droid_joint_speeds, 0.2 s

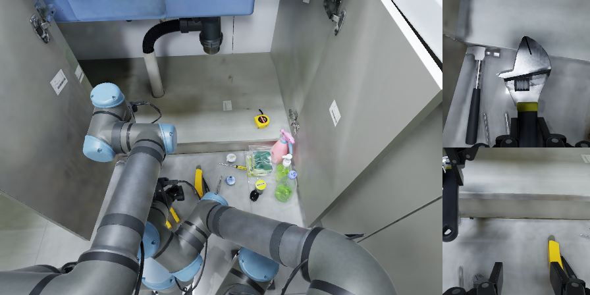R joints 142 -108 147 -162 -127 40, 251 136 202, 76 -4 -65, -1 -100 6, 51. L joints 84 -107 122 -110 -88 -16, 393 244 217, 12 2 -99, 17 -99 1, 21. Camera -132 -23 1007, 54 -4 -84, -7 -100 0

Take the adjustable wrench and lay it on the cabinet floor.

[0.16, 0.44, -0.45, -0.17, 0.06, -0.25, 0.42, 0.00, 0.01, 0.00, 0.00, -0.01, -0.01, 1.00]
